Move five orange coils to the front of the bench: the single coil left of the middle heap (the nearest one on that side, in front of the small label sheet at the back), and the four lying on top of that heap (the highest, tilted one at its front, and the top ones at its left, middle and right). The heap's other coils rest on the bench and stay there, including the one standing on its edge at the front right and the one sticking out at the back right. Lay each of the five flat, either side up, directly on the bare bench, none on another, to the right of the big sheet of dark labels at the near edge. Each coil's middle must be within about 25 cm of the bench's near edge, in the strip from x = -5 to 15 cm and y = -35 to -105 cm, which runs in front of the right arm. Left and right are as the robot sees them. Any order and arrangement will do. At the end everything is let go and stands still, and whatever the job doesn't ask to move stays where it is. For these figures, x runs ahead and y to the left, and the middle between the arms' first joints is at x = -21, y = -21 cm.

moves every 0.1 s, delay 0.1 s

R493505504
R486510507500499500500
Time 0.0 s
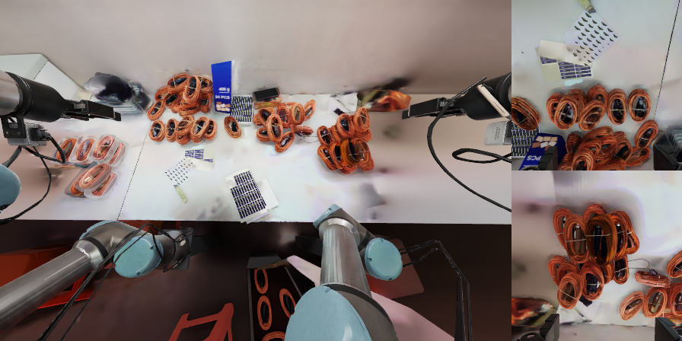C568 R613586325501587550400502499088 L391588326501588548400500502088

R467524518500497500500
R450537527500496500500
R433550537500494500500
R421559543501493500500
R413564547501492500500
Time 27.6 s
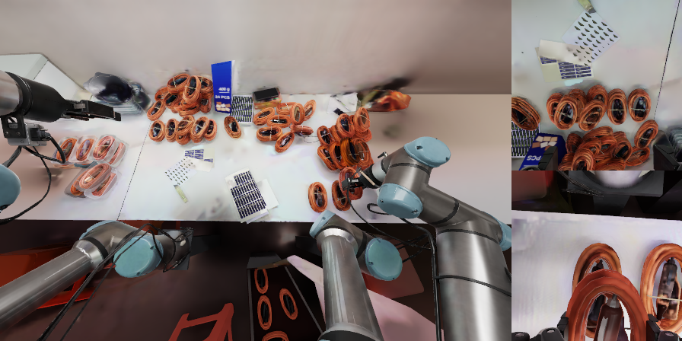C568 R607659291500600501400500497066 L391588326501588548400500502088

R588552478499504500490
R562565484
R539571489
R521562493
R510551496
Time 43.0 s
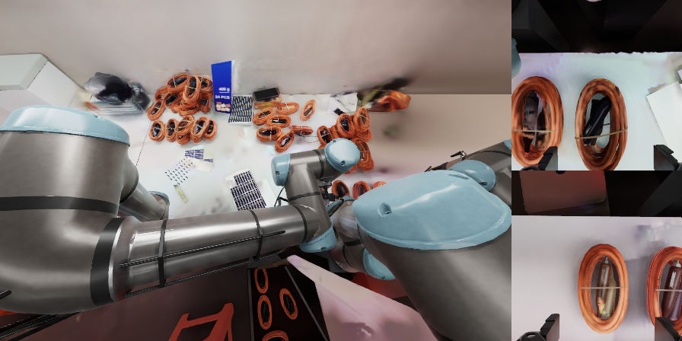C568 R657657292500600500400500500087 L549657290500600500400500501088

L500502500
L500502500
L499502500
L499502500
hold
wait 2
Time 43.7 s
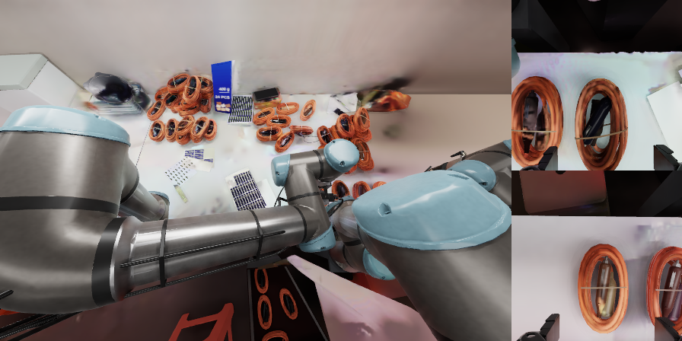C568 R657657292500600500400500500087 L548658290500600500400500501088

hold
hold
hold
hold
hold
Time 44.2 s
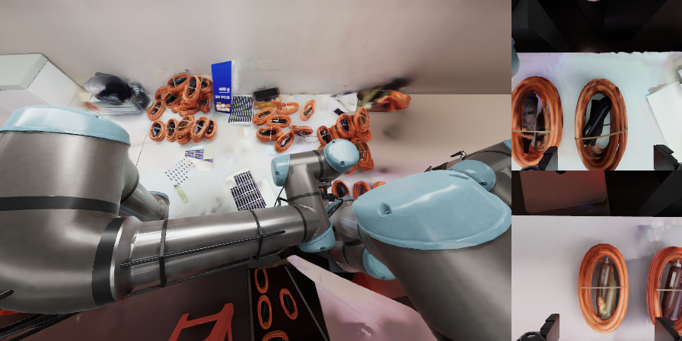C568 R657657292500600500400500500087 L548658290500600500400500501088

hold
hold
hold
hold
hold
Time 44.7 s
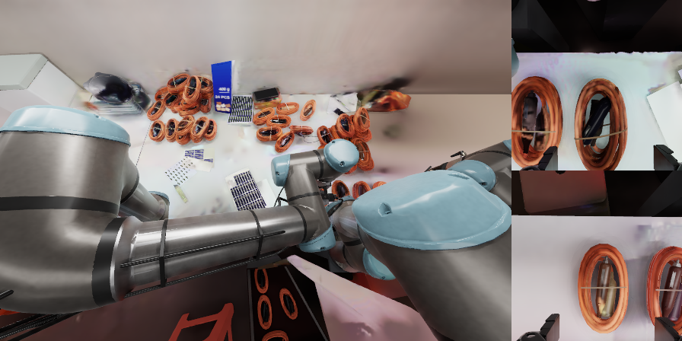C568 R657657292500600500400500500087 L548658290500600500400500501088

done
